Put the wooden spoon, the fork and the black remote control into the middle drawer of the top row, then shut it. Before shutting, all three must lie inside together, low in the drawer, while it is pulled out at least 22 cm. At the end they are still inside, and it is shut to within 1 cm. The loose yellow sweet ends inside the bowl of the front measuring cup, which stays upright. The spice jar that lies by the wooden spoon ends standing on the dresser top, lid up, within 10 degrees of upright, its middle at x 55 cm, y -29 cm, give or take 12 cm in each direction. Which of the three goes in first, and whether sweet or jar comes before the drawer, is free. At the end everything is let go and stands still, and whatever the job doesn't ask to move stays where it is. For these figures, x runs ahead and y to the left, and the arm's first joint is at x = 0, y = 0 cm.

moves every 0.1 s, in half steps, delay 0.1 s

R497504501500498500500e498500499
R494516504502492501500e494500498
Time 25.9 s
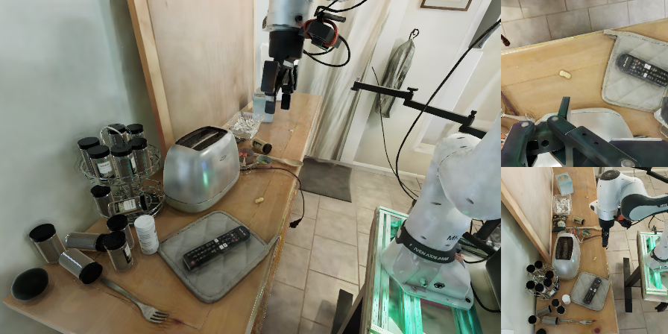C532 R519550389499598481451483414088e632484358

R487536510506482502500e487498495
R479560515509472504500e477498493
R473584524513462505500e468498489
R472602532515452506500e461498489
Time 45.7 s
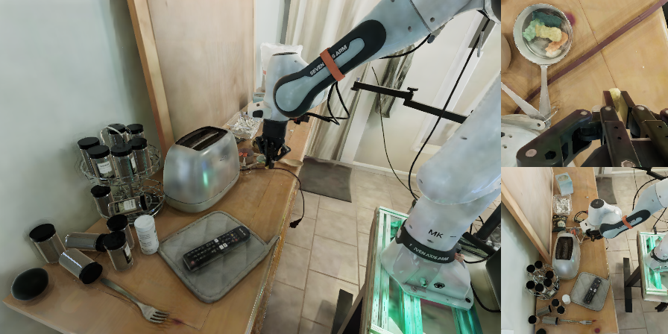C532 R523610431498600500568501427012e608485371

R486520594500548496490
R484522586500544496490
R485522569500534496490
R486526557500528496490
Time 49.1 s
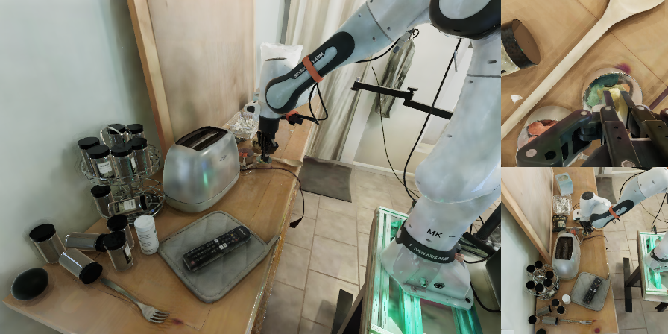C532 R521618451500600499538499407012e602491389

R498498499503500499514
R498500499503500499511
R500500500503500499511
R500500500
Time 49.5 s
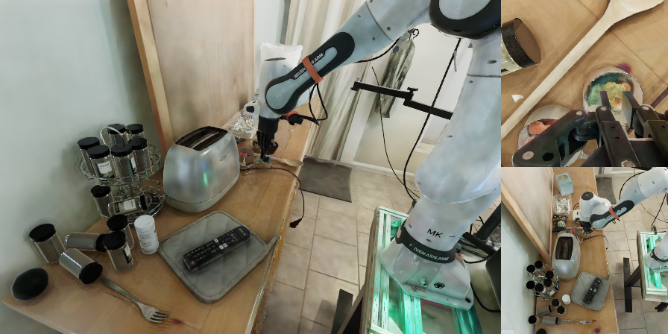C532 R520617451500600500538500407021e602491389

hold
hold
hold
hold
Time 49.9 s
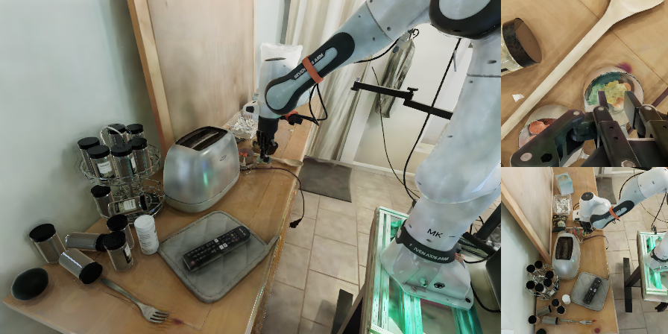C532 R520617452500600501538500407023e602490389

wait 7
R503474499
R503448499499502502500
R503428510501516509540
R506414517502530516540
R512426524502540522540
R515444526502546527538
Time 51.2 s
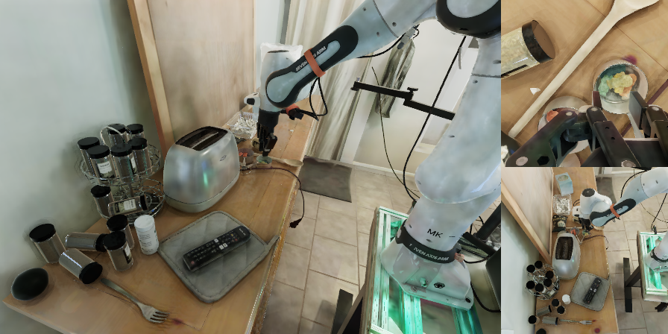C532 R519609455494600503528505404042e604489386

R517468526503548529530
R518486525503550529522
R519496523503550529513
R519498523503552529505
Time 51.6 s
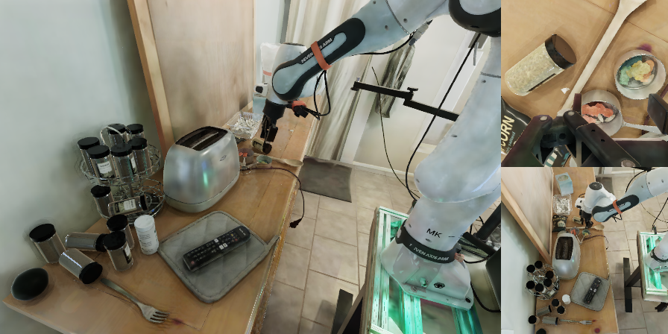C532 R519606462481598509503510401073e606487382

R518498525503552529500
R520496525506552528500
R519494527506552528500
R519494527506552528500
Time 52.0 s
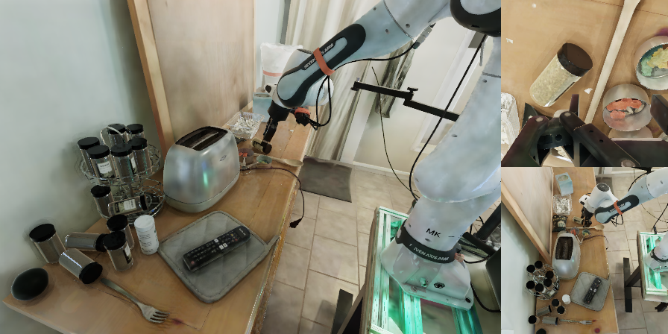C532 R519606467471594517480511403072e607487382

R520494525504548527500
R521496523503546525500
R520498525503544525500
R515500526503544525500
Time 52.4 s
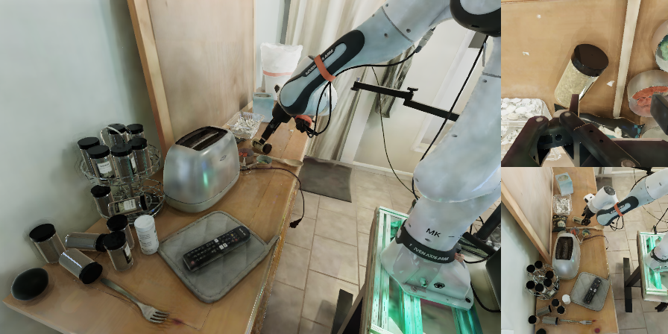C532 R520606472464589528456510411072e607487382

R514502525504540523500
R509506521503536520500
R506508513501530518500
R504508512500528515500
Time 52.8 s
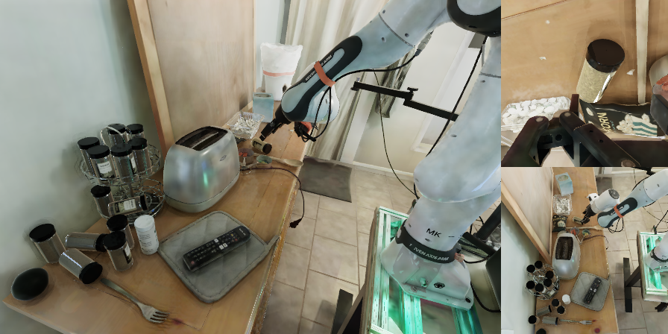C532 R522605476461584538439507421072e606488384

R506508513500528515500
R506508513499524513500
R508508512499522513500
R508508512500518511500
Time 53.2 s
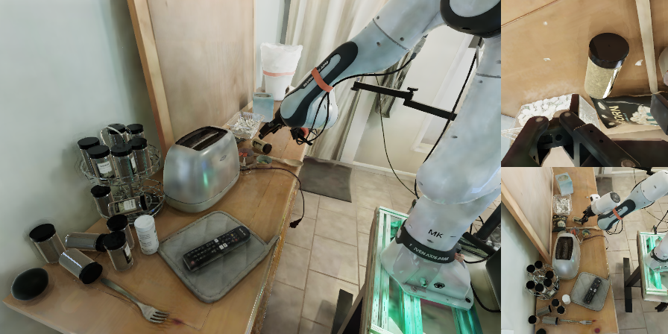C532 R522605479459580544429503430072e604489385

R510508508500514506500
R507508503498508504500
R507506499497506501500
R507504499
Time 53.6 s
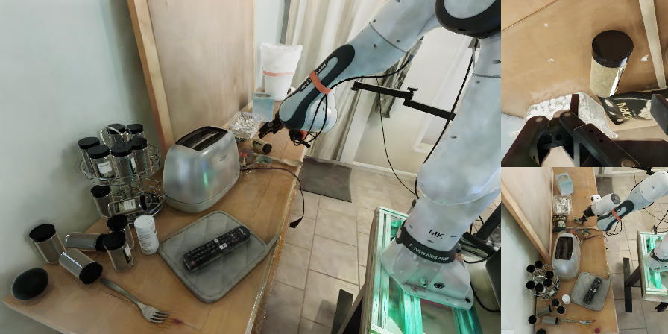C532 R522606480459579546426501433072e604489386

R505504498
R505504498
R506504500
R506502500
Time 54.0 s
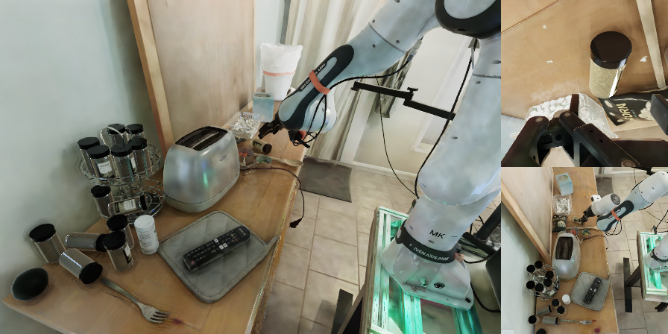C532 R522606479459579546425501434072e603489386

R508502501
R508502501
R506502500
R506502500
R506502500
R497518512
R487534523500500500500
R476554531
R469572539500496500500
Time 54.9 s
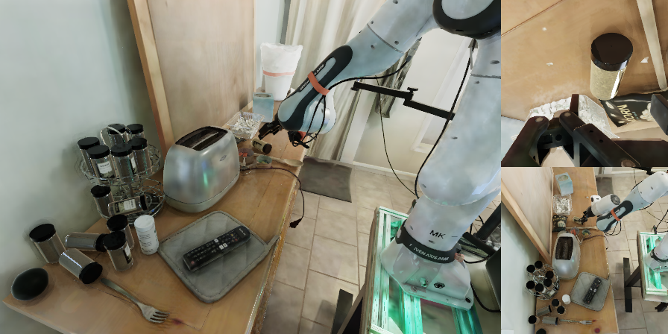C532 R521608480460579547424500435072e602491389

R472574536
R477570530
R485556522
R489544517
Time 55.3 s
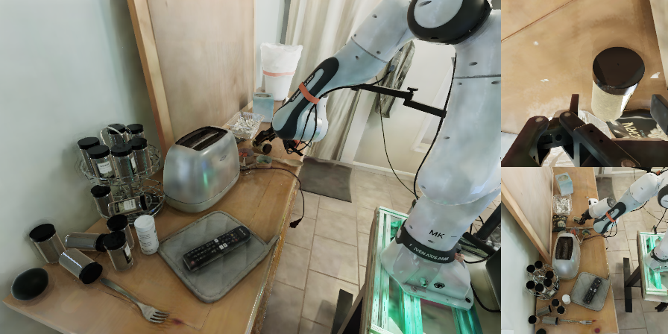C532 R519618483460579546424500435072e598495397

R491526511
R494512510503494499500
R494502509503494499500
R494498509
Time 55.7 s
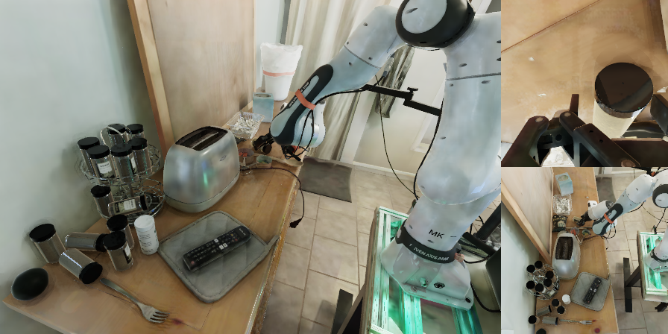C532 R519621484460579546424500435072e596498401

R495498507500494500460
R495500507500494500460
R498502506500494500460
R498502506501496498460
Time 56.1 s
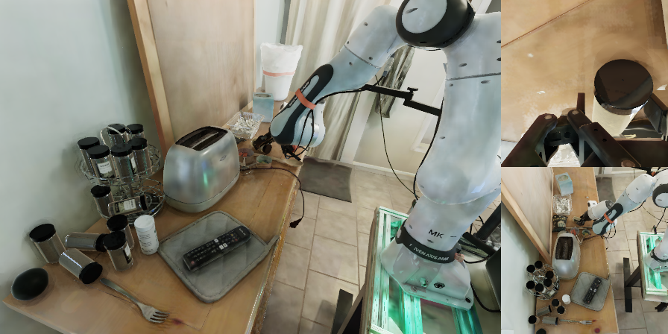C532 R518621484459579546425500434052e597498401

R498504506501496498460
R498504506501496498460
R498504506501496498460
R498504506501496498460
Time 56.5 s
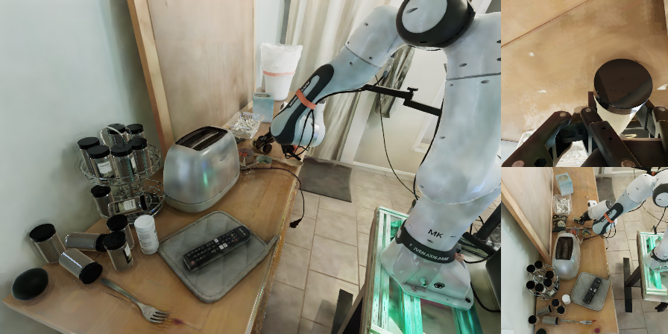C532 R518621484459579546425500434042e597498401

R498504506501496498460
R498504506
R498504504
R498504504
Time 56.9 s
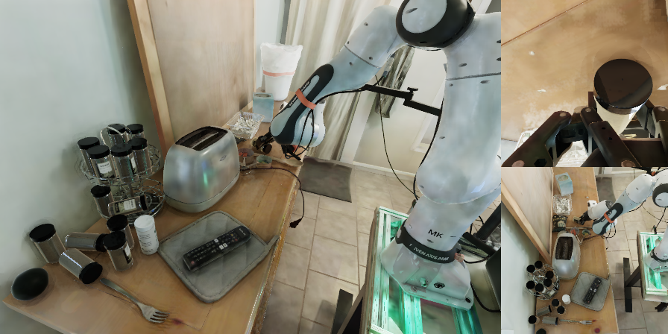C532 R518621484459579546425500433042e597498401

R499504502
R501484503
R502464501
R502438501
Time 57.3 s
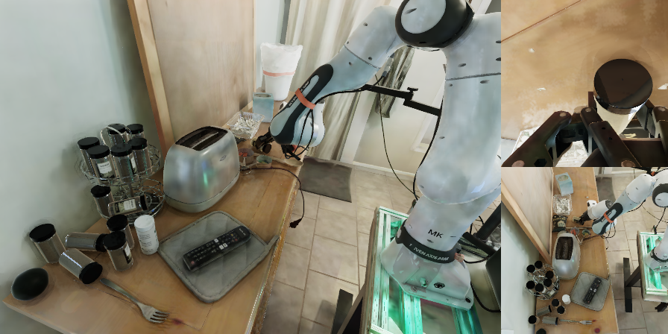C532 R518621485459578546426501433042e597497400

R503416499
R507424494
R508440490
R509464484
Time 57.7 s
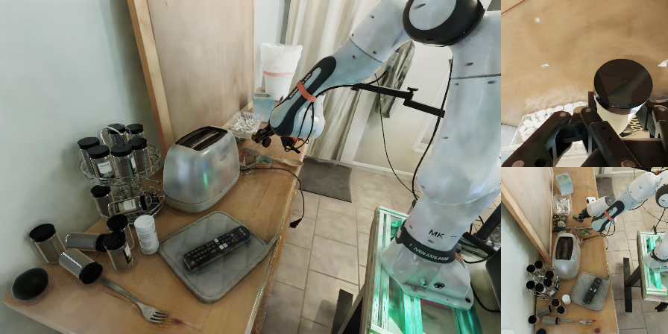C532 R517613487458578547426501433042e598495398

R512482486
R515490484
R514490486
R514490486
R512490486
R512490486
R512490486
R512490486
R512490486
R512490486
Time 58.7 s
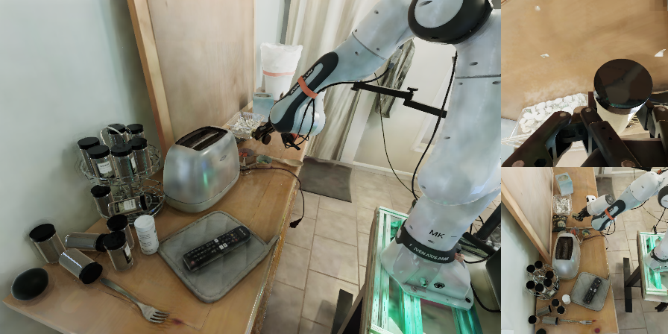C532 R517612487458578546426501433042e599494395

R512488486
R509488489
R508490490
R507494494
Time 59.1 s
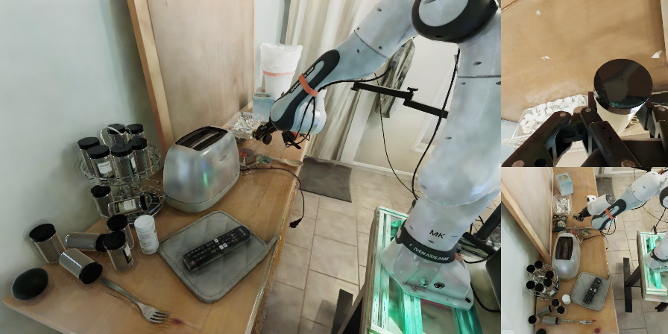C532 R517610485459579546426500433042e599493394

R506498496
R503500497
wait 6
R506498500497496492490
R512498503493494486490
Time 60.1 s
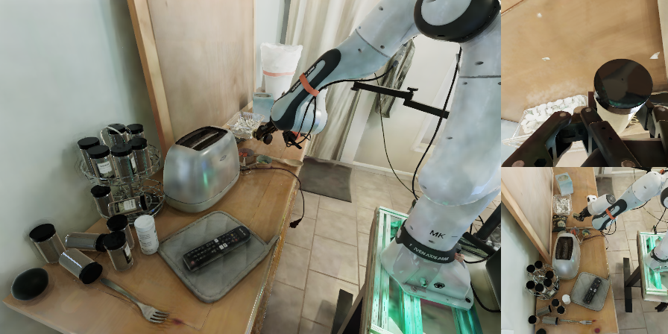C532 R518611485460580545426501433042e599493392

R517496507487488473490
R515490510484484465490
R516490515482480458490
R521492522480482453490
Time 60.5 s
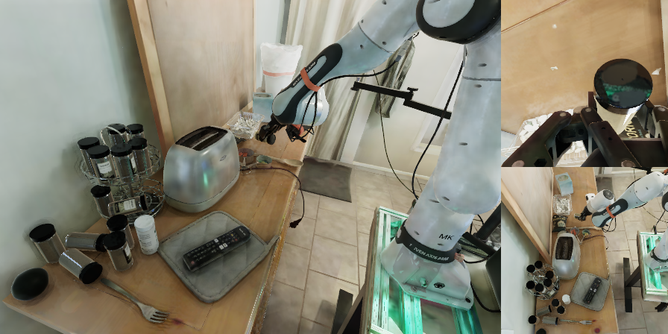C532 R522611484469588535433505426042e598491387

R526496528483482452490
R527500530483482450490
R525504534484482448490
R524508538484482448490
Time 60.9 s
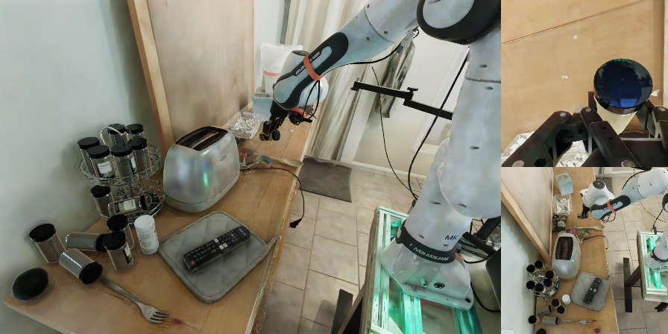C532 R526609483484596522442509419042e598491386

R521514545487482447490
R521518549488480445490
R522520552488478444490
R523520555486478443490
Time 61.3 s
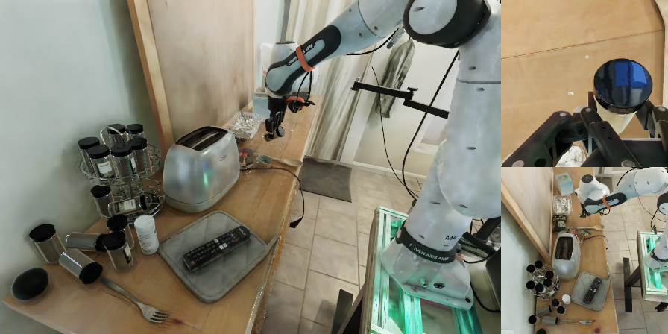C532 R532607483508599509454511412042e592494389

R524520557486476443490
R524518559486476443490
R525520560488476444490
R527520561488476444490
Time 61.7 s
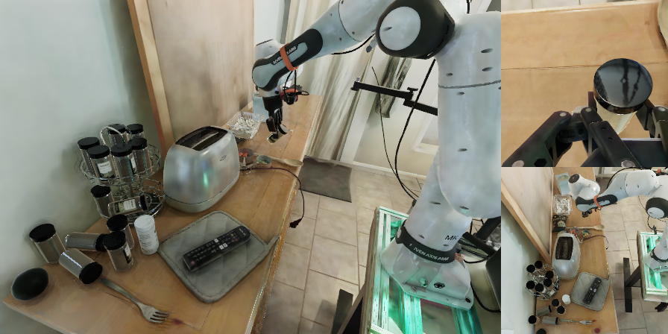C532 R535607484528596501466511407042e585500393

R527520561486476443490
R527520561486476443490
R523520561488478445490
R521522560489478448490
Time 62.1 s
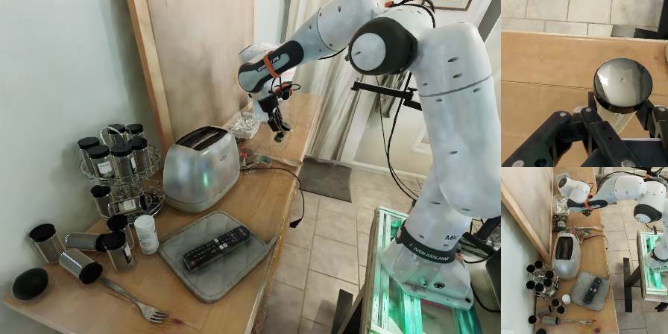C532 R541606485551586496479507402042e575509398

R520522558490480451490
R519524555489480452490
R518528552491482458490
R516534552494482461490
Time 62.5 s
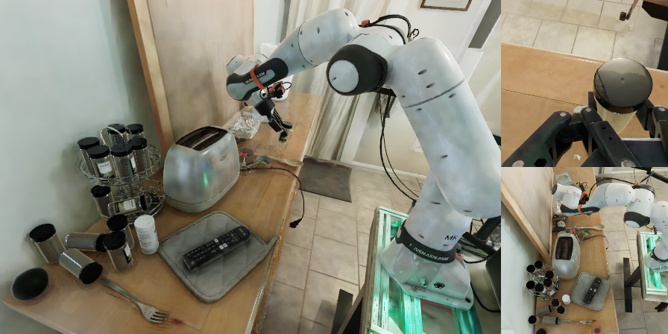C532 R544606488570571494491500400042e567521403

R511540548499488471490
R506542543502492479490
R503542540503494486490
R504534538506496490490
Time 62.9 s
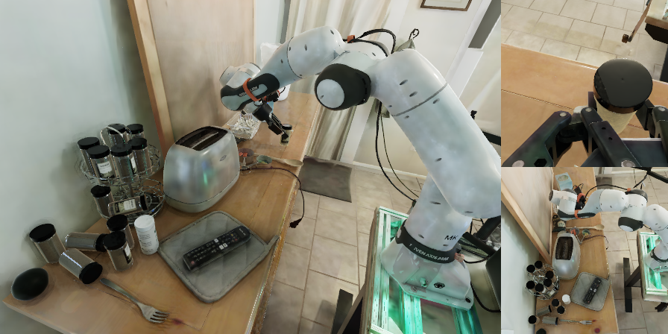C532 R545609489577564494495497400042e564528405

R503534536506496491490
R504534534507496492490
R504536532507496492490
R504534532507496492490
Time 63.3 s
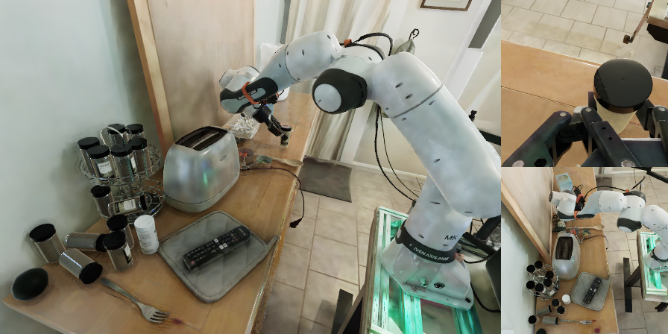C532 R545611490577563494495497400042e563530406

R502530531507496494490
R502528531507496494490
R502526533507496494490
R502526533507496494490
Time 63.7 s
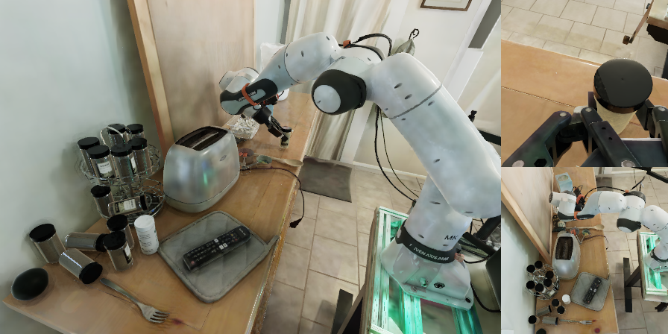C532 R545612490577563494495497400042e563531406

R502526533507496494490
R502526531507496494490
R502526531507496494490
R502524527507498494490
R501520524506498496490
R499516523506498496490
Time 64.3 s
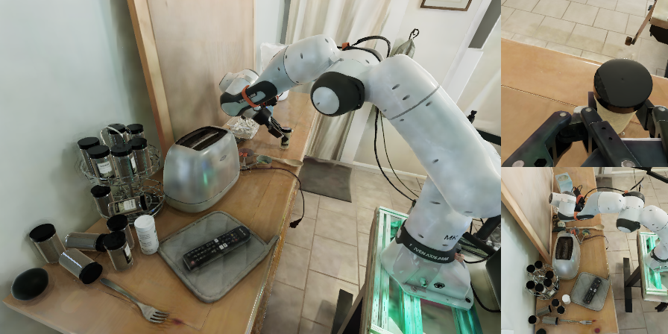C532 R546613491578562495496497400042e563532407

R498514521506498496490
R499514519506498496490
R499516519506498496490
R501516518506498496490
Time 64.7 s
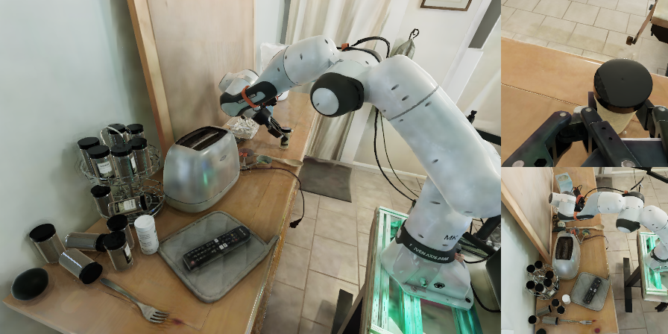C532 R546613491578562495496497400042e563533407

R501516518506498496490
R501516518506498496490
R501516518506498496490
R501516518506498496490
R500516517
R498512514
R496510509
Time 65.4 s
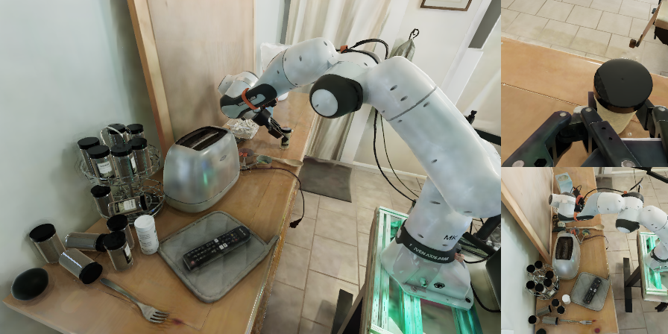C532 R546614493579561497497498400042e562534408

R496510505
R497510503
R497510503
R497510501
